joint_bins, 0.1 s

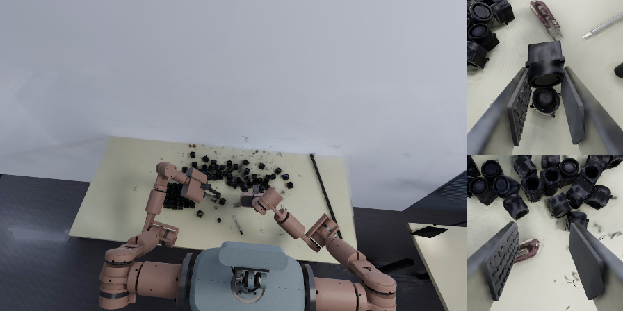R joints -53 102 39 -90 -3 100 49, 470 -34 86, 53 3 -85, 5 -100 -1, 43. L joints -115 -93 100 -89 -47 101 67, 459 166 64, -4 -70 -71, -100 5 0, 25. Camera -89 40 1396, 51 3 -86, 9 -100 1

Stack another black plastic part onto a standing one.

124 125 126 128 122 127 135 137 128 128 128 128 128 128 128 58
